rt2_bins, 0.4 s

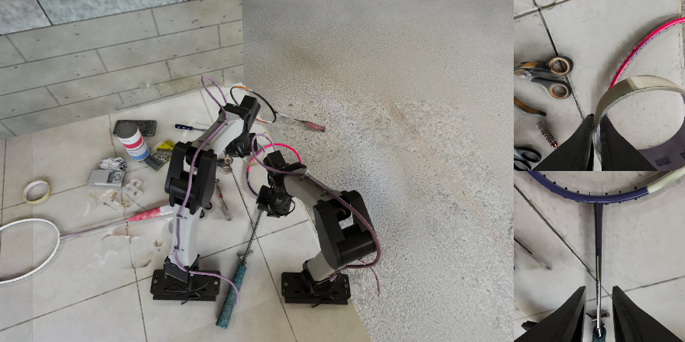R 217 -39 62, -3 31 -95, -28 -91 -29, 23. L 409 42 100, 16 -1 -99, 12 -99 3, 5. Camera -176 -6 970, 51 0 -86, 2 -100 2

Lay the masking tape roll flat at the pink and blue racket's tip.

0 128 128 128 128 128 128 191 145 89 125 128 128 143 255
